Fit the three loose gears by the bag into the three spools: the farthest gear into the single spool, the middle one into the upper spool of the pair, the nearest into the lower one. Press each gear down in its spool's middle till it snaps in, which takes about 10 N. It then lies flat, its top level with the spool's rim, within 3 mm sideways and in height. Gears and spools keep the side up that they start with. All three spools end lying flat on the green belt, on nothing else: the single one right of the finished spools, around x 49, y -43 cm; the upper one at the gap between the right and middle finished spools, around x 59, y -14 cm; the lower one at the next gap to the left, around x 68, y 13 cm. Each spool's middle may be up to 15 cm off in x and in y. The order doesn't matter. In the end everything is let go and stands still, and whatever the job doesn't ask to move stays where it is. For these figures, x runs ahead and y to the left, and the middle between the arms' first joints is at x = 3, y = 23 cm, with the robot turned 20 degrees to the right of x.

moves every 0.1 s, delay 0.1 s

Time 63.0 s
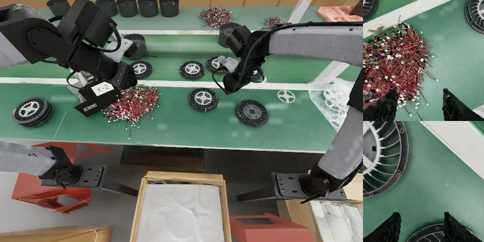C560 R548625357489598517580499560042 L456590340523587545588502452043

R535485506507497506500 L543516517505508497500
R535486506508497506500 L544514517505509497500
R534486506508497506500 L546512516505510497500
R535486506508497506500 L549511516505511497500
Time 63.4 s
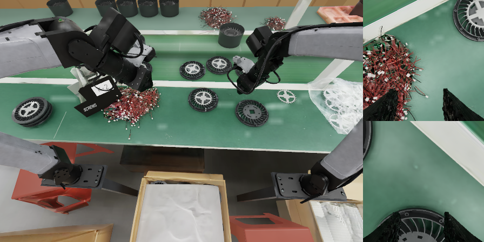C560 R561627357486597519580500560042 L466597343525586544584502446043

R535486507508497506500 L551507517506511495500
R535487506507496506500 L553504517506512494500
R535488505507496505500 L553504516506512494500
R535488505507496505500 L554505516506512494500
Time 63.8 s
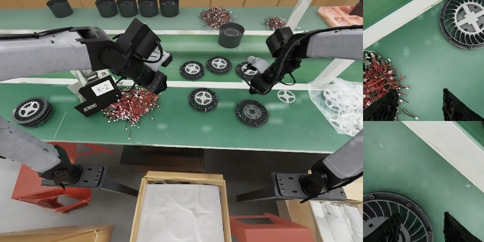C560 R574628359484596521580501561042 L478603347530585543579503439043

R534488504508496505500 L554506514505512495500
R534487504508496505500 L553507514505512495500
R535487504508496505500 L553507514505512495500
R535488504508496505500 L552509513505511495500
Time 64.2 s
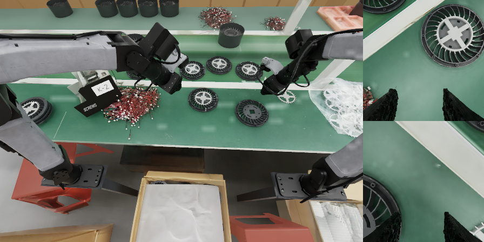C560 R586629359481596522579501561042 L491608351535584541574503432043

R535489504507496504500 L552510512504511495500
R534490503507496504500 L551513511504511496500
R533492503507496504500 L550515511504510496500
R521492503505496504500 L538510507503508496500
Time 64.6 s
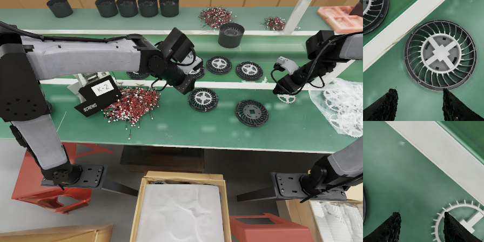C560 R599629360479594526579500561042 L504613355539583540568503427043

R518496502504496504500 L534511506503507496500
R515499502503496504500 L531510505503507496500
R516501503503497504500 L533511507504507496500
R513500503503498503500 L527510504503506497500
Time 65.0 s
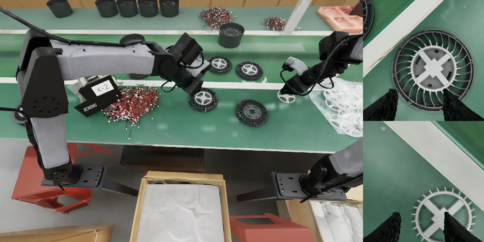C560 R605630360478594527578500563042 L509617357541582539566503425043

R510500504503498503500 L522511502502505497500
R506501505503498503500 L519509501502505497500
R506503504503499503500 L519509502503504497500
R507502504503500503500 L519510501503504497500
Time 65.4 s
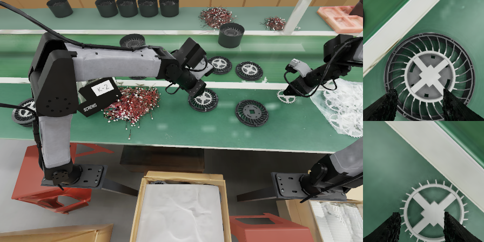C560 R609632360477593527577500564042 L512621357542582538564503423043

R506501503503500503500 L518510501502504497500
R505503501502500504500 L517510501502504497500
R504505500501500504500 L516510501502504497500
R503505499500500504500 L515510501502504498500
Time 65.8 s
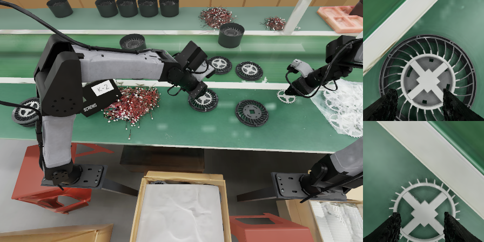C560 R611633361477593529577498564042 L514623358543582538563503422043

R501504499500500504500 L514509500502504498500
R500501498500500504500 L513507499501503498500
R500499499501500503500 L512505499501503498500
R499499499501500503500 L512504499501503498500
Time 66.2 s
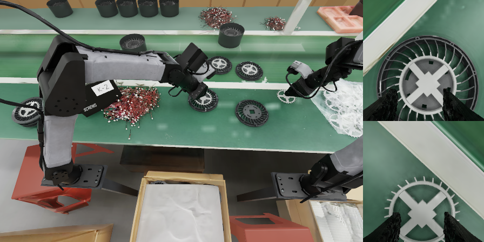C560 R612634361477593529576499565042 L514624358544581538563503422043

R499499499501500503500 L512505499501503498500
R499499498500501503500 L512504499501503498500
R499499498500501503500 L510503499501503498500
R499499498 L507500500
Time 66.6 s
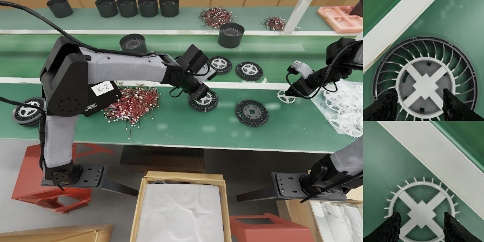C560 R612634361476592530576499565042 L516626357544581537561503421043

R499499498 L505496501
L503497502
L501498501
hold
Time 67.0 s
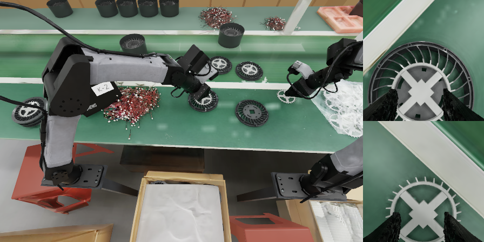C560 R611634361474592530576501564042 L517625358547580538560502420043

L498502499
L498502499
L498502499
L498502499
L498502499
L499502499
L499502499
L498502499
L499502499
L499502499
L499502499
L498502499
L499502499
R500502500 L499507500
R501505500 L500511500
R501507500 L500515500500501501500
R501508499 L500517500
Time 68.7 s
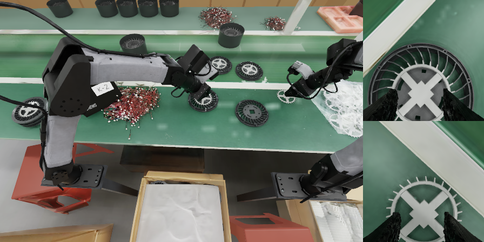C560 R611635360474592529577501564042 L518626358547580538560502420043

R501508501 L500517500
R501509502 L501515500
R501509502 L501514501500502500500
R501510502 L501513500
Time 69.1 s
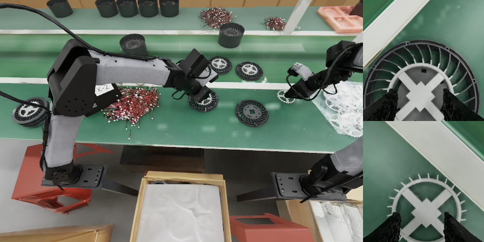C560 R611636360474592529577501564042 L518629358547580538560503420043

R501508503 L500511500
R501507503 L499508500
R501507503 L499506500
R501507502 L498505500
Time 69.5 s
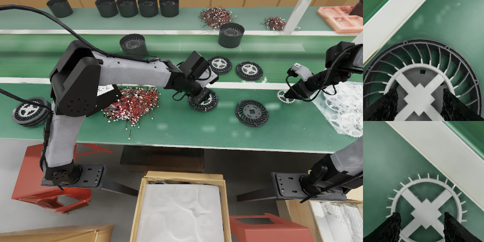C560 R611636360474592529577501564042 L518631358547580537559503420043

R501507502 L498505500
R501507501 L498505500
R500506500 L498505500
R500505500 L499503501
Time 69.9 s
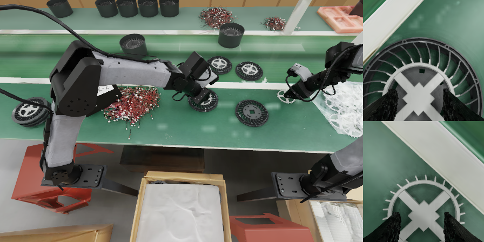C560 R612637360475592530577500564042 L518631358547580537559503419043

R500502500 L499503501
L499501501
hold
hold
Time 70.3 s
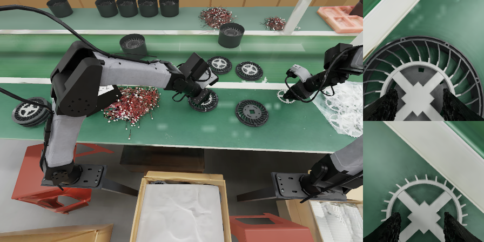C560 R612638360475592530577501564042 L518632358547580537558503419043

hold
R501502501 L499502502
R501505502 L498505502
R501507502 L498507502
R501507502 L499509500
R501506501 L500508501
R500506500 L500506501
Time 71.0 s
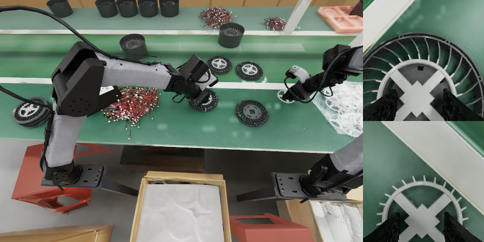C560 R612640361475592530577500564042 L518634357547580536558503419043

R500506499 L500504501
R499506497 L499504501
R499506497499500500460 L499504501500499501460
R499506497499500500460 L499504501500499501460
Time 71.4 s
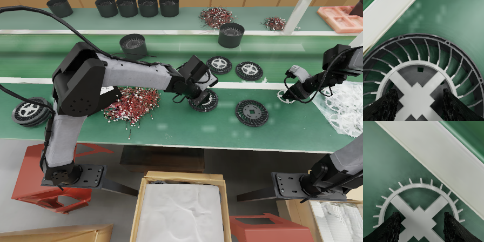C560 R612640362475592531577499564031 L518634358548580537558503419031

R499506496498500500470 L498504500499499501470
R500506496498500500470 L498504500499499501470
R500506496498500500470 L499504500499499501470
R499496496 L499488500
R500487496 L499473500
R500478496 L499458500
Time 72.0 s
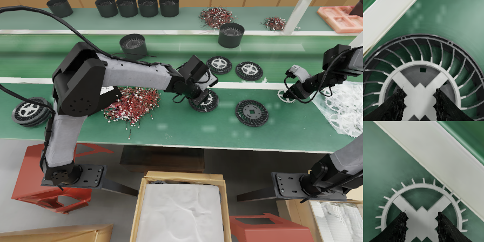C560 R612640362474591531577499564031 L518634358547580537558503419031

R500469497 L499444500
R499461498 L497435508
R499454501 L492430513502497497490
R493451499503502498490 L484435524502495497490
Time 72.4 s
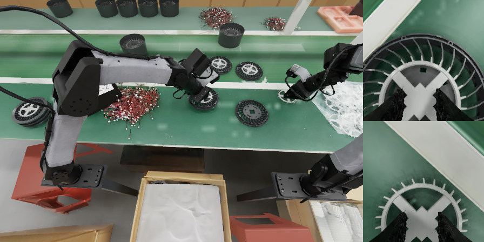C560 R611637360473592527577504564031 L518628359544583535559503419031

R488451496504502498490 L477440532503493496490
R482457492503504498490 L474445537503493495490
R475464490502504498490 L474451537504493495490
R472474487501506499490 L476454536504493495490
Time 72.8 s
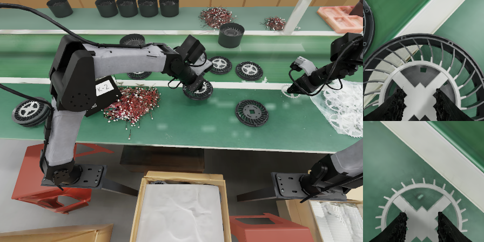C560 R608627360475592531578501563031 L509625370539584538566503425031

R471481483500507499490 L479456536505494495490
R473484483500508499490 L480459536505493495490
R474483486502508499490 L479465537504493496490
R475483489503509498490 L478472537503493497490
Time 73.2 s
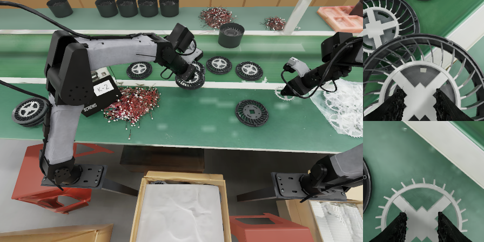C560 R598626353475593527580504560031 L501620381538582543572503431031

R475484491505509498490 L478478537503492498490
R476485493506510498490 L476485536502492499490
R476485494506510498490 L476488535501492499490
R477485496506510498490 L475486536501492499490
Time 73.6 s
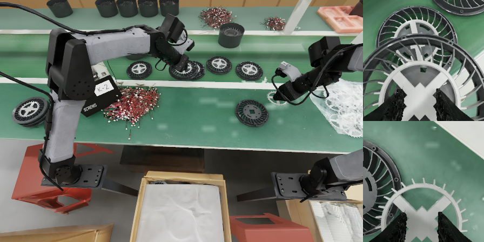C560 R589627347478594527583504555031 L494620393534581547578503438031

R477485497507510499490 L475483537502491499490
R477486496507510499490 L475482537502491499490
R477486495507510499490 L475482536502491499490
R476486497507510499490 L474485535501491499490
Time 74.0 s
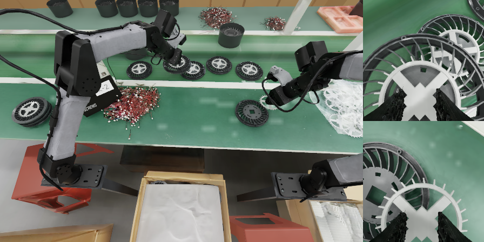C560 R580628343480594528586503551031 L486620406530581551583503445031

R476487497507510499490 L473487535501491499490
R485486501507509499490 L480487523500493500490
R488488502508509499490 L482489519501494500490
R490488503508508500490 L484489516501495499490
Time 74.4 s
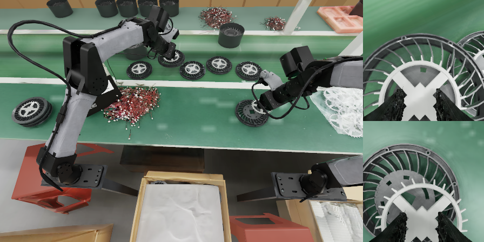C560 R574629340482594528589503546031 L479622416526581553587503451031

R488489502508507500490 L485488518502495499490
R491487505508505500490 L490486514502496499490
R493487507508505500490 L490489511502496499490
R494488507508504500490 L491490508501496499490
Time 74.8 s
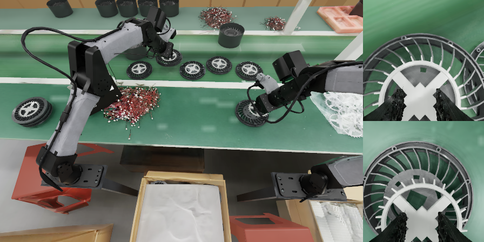C560 R571630338484594529590502543031 L476625420525581553588503453031

R494489506508504500490 L493491507502497499490
R494490506508503500490 L494492507502497499490
R495489506508503501490 L494492508502497499490
R495489507508503501490 L495492509502497499490
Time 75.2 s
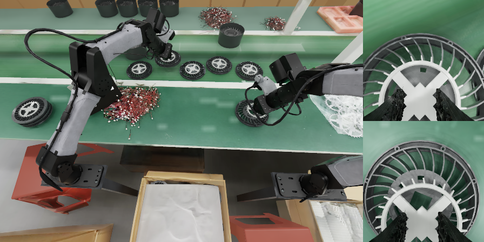C560 R569632337485594529591502542031 L475627421524581553589503454031

R494489507507503500490 L495493509502497498490
R494488508507502500490 L495489509503497498490
R496488507507502500490 L496482508504497498490
R498488508507502500490 L498480507504497498490
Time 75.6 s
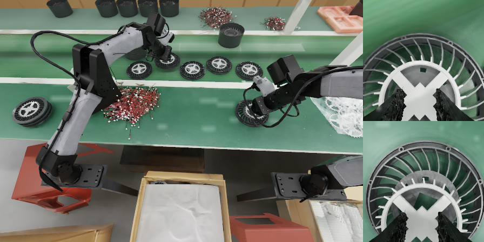C560 R568632337485594530591502541031 L474630421523582552589503455031

R498488507506502500490 L499481506504498498490
R498487507506502500490 L499480506504498498490
R498487507506501500490 L499480506504498498490
R498488507506501500490 L499480506504498498490
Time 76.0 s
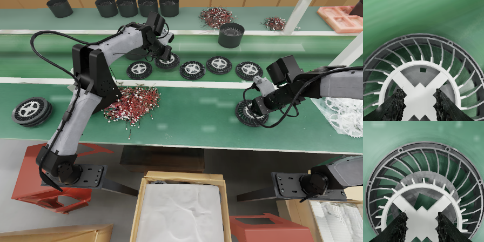C560 R568632337485594531592501540031 L474630422523582552589503455031

R499489507505501501490 L499481506504498498490
R499492505504501501490 L500481506504498498490
R499495503 L500481506504498498490
R499497502 L501482505503499498490
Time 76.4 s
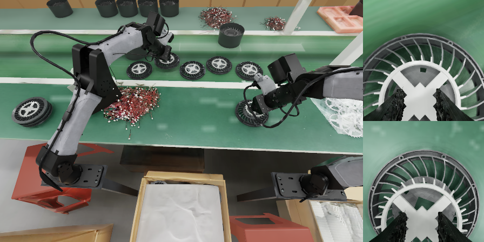C560 R568630339485592535592499539031 L474630422524582552590503456031

L500485504503499498490
L499490502
L498497499
L499497498
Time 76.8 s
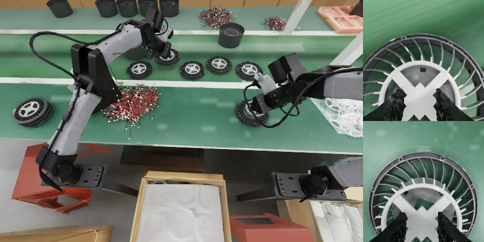C560 R568630339485592536592499539031 L474626423525580555590502457031

L500497498
L500498498
L500497498
L500496498
L501494500
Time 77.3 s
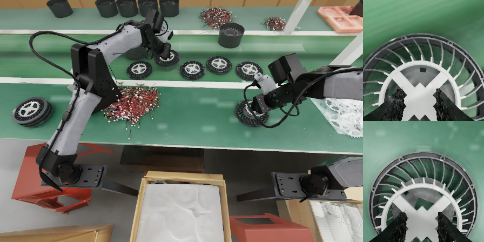C560 R568630339485592536592499539031 L474628423524581554590502457031

L501494501
L501496501
L501497501
L501498501
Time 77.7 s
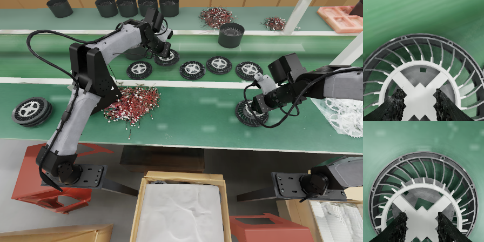C560 R568630339485592536592499539031 L474626423524580554590502457031

hold
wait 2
R499505502 L500506501
R499510504 L499512501
R499515503 L499517500
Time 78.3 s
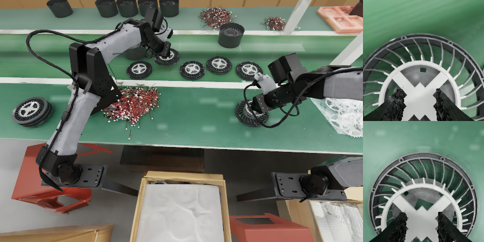C560 R567629339485592537592499539031 L474626423525580555590502457031

R500521500 L499520500
R502523496497499498490 L499517501
R504523493495499498490 L500514502
R504520491495499498490 L499514502
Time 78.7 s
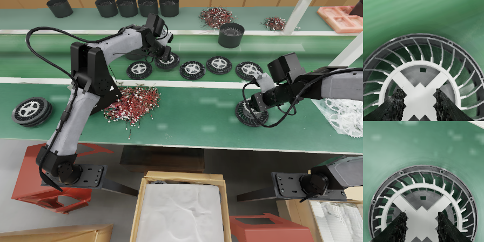C560 R566630342484590540592499539031 L474632423524580554590502457031

R504519491495499498490 L499512502
R505518490495500498490 L499511502
R505519490494500497490 L499513500
R505520491495500497490 L498511500
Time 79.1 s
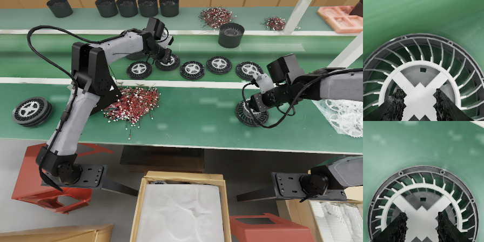C560 R567632341484591539592499539031 L474634423525580555590502457031

R503516495497500498490 L498510500
R503514492496500499490 L498508499
R504512491495500498490 L498508499
R506515486493500497490 L497509498
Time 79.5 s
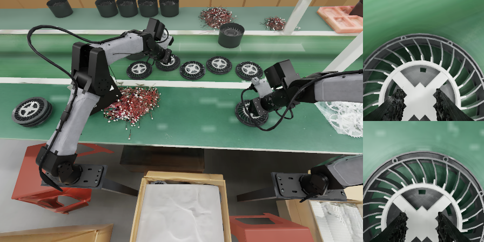C560 R567636340486592536592499539031 L474635423525579556590502457031

R508518482491500496490 L497508498
R509520479489500496490 L497508498
R510522476488500495490 L498508498
R511523474487500495490 L498508498
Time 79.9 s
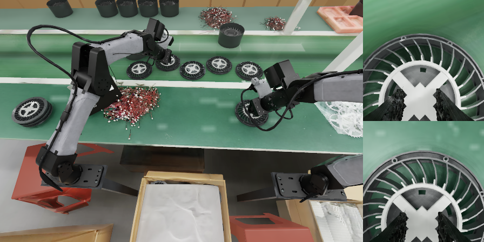C560 R567637339486593535592499539031 L474635423525579556590502457031

R511522473487500495490 L498507498497500502490
R512522472487500495490 L498507498
R512524471486500494490 L498507498
R513526468485500494490 L498507499
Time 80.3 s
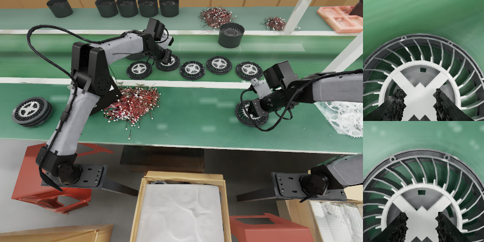C560 R567637339486593535592499539031 L474635423525579556590502457031

R513526469485500494490 L499507499
R513526468485500494490 L500508500
R513526468485500494490 L500511499
R513525469485500494490 L500514498
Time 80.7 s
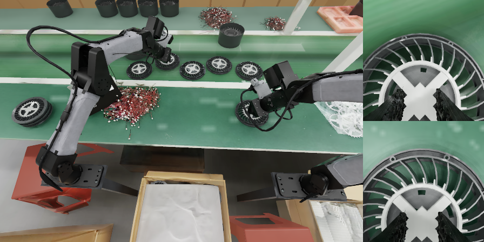C560 R567637339486593535592499539031 L474633424525579556590502457031

R513525469485500494490 L499512497
R513525469485500494490 L500506498
R513525469485500494490 L500505498
R513525469485500494490 L500505498
R513525469485500494490 L500505498
R513525469485500494490 L500505498
R513525469485500494490 L500505498
R513525469485500494490 L500505498
R513525469485500494490 L500505498
R513525469485500494490 L500505498
R513525469485500494490 L500505499
R513525469485500494490 L500505499
R513525469485500494490 L500505499
R513525469485500494490 L500505499
R513525469485500494490 L500505499
R513525469485500494490 L499505499
R513525469485500494490 L499504499
R513525469485500494490 L500504499
R513525469485500494490 L500504499
R513525469485500494490 L500504499
R510514476489500495490 L499503499500500500514
R506503484492500497490 L500502500500500500512
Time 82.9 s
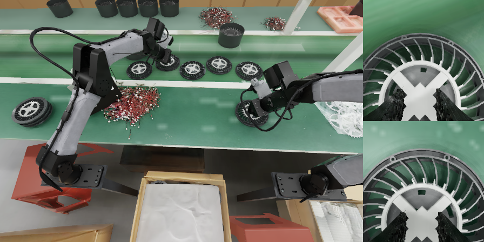C560 R567637339486593535592499539031 L474635423524580555590502457032

R503493491496500498490 L500500500500500500511
R499482499499500500490 L497498501
R500471498 L497486501
R499460499 L497474501
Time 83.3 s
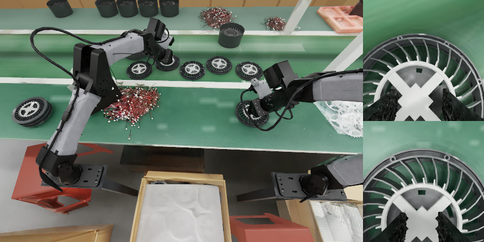C560 R568636339487594533592499539031 L474635423525580555590502456043

R503452505501501501490 L497460501502499500500
R507449510501502501490 L497445501504499498500
R517459516500504500490 L498446502505499498500
R525469521499505499490 L499446504506500497500
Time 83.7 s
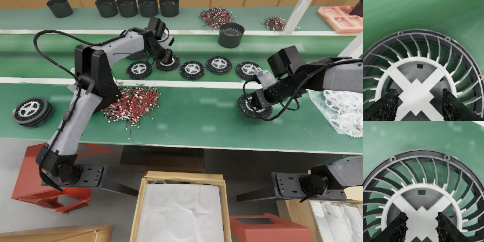C560 R568624343487593535593499537031 L474635422523583552590503456043

R529480524499505499490 L501447507507499496500
R528489527498505500490 L501450507508500496500
R526495528497504500490 L499439502507500496500
R525496530498505500490 L496429496506500497500
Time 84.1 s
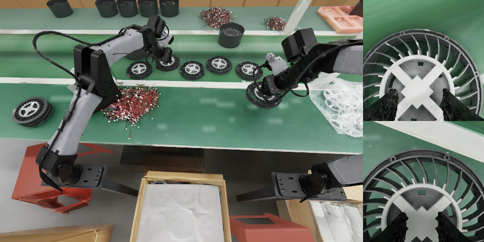C560 R577620351491593537596498529031 L473633422523583551590503456043

R516494521 L496429496506500497540
R507493510 L498427501508500496540
R501493503 L500429505510500495532
R508493513500501501490 L496425496509500495512
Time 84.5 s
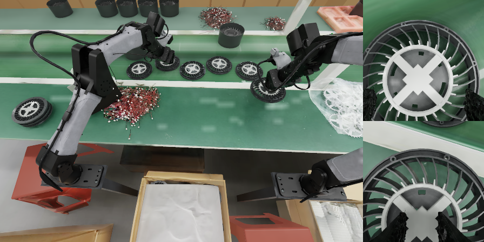C560 R582620357493593536597498525031 L472630420521584549590503456088

R517493524500503501490 L491422486508500496506
R516494522500503501490 L492425487508500496500
R520495524500504501490 L491421486510500495500
R520495525500505501490 L490426483510500495500
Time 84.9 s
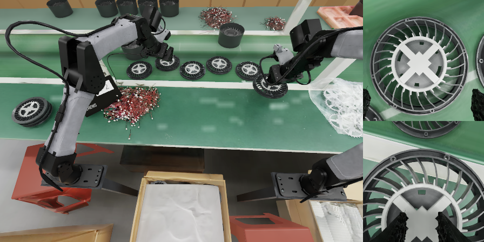C560 R587621363495593536598498520031 L470620415521585549590503456094

R524494533500506501490 L486433475508500496500
R528494535500507501490 L487429476510499495500
R528495533500507501490 L493433488512499494500
R527496532500508501490 L498441498512499494500
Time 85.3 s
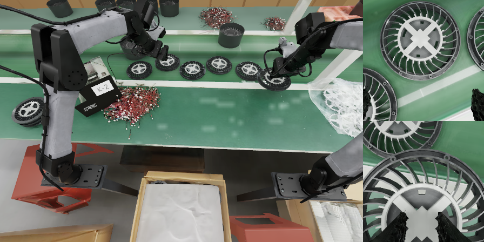C560 R595621375497592538599498512031 L465613405520587546590503456094

R527497531499508501490 L502452506512500494500
R527497531499508501490 L501461505510500495500
R529497531499509501490 L501462504509500495500
R530498530498510501490 L501461504509500495500
